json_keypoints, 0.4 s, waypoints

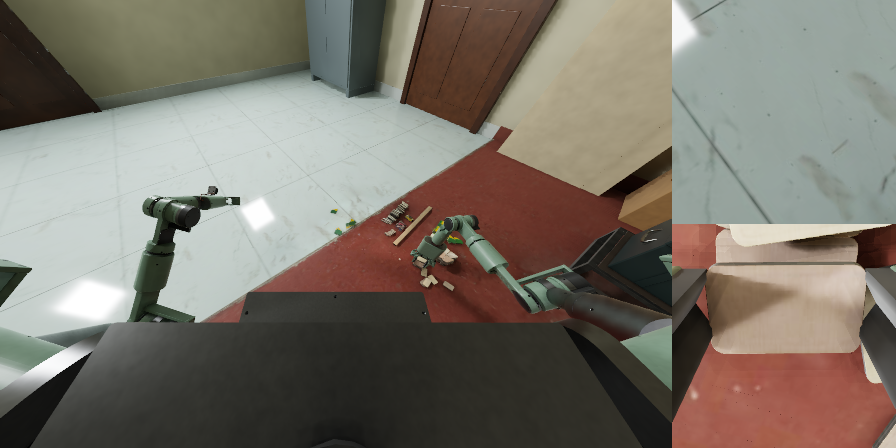R 546 -443 36, 0 1 -100, -56 -83 0, 46. L 675 456 367, 74 1 -67, -2 -100 -3, 75. Base. Camera 104 2 941, 61 0 -79, 0 -100 1
{"right": {"points": [546.3, -443.3, 156.1, 564.6, -415.2, 36.2, 527.4, -470.0, 36.0]}, "left": {"points": [585.8, 455.3, 447.0, 674.1, 408.3, 365.3, 675.6, 503.7, 367.8]}, "base": [0.0, 0.0, 0.000]}

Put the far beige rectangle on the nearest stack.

{"right": {"points": [548.0, -445.1, 146.1, 564.4, -419.7, 26.2, 530.7, -469.1, 26.1]}, "left": {"points": [585.8, 455.5, 447.0, 674.1, 408.6, 365.3, 675.5, 503.9, 367.8]}}
